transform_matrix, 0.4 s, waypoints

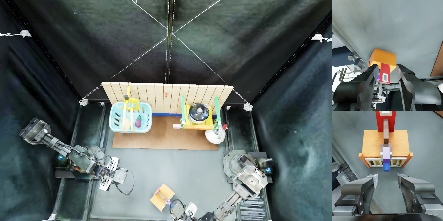R -239 -65 91, 43 48 -77, 76 -65 2, 37. L -103 215 203, -11 -48 -87, 97 -25 1, 27. Camera -216 12 1228, 44 -1 -90, 2 -100 2
right matrix: 0.492 0.758 0.428 -0.239 0.589 -0.652 0.478 -0.065 0.641 0.017 -0.767 0.091; gripper: 0.037
left matrix: 0.221 0.969 -0.112 -0.103 0.841 -0.248 -0.480 0.215 -0.493 0.012 -0.870 0.203; gripper: 0.027

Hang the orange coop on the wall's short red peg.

right matrix: 0.499 0.761 0.414 -0.253 0.583 -0.648 0.489 -0.081 0.641 -0.003 -0.768 0.114; gripper: 0.038
left matrix: 0.222 0.969 -0.113 -0.103 0.842 -0.249 -0.480 0.215 -0.492 0.011 -0.870 0.203
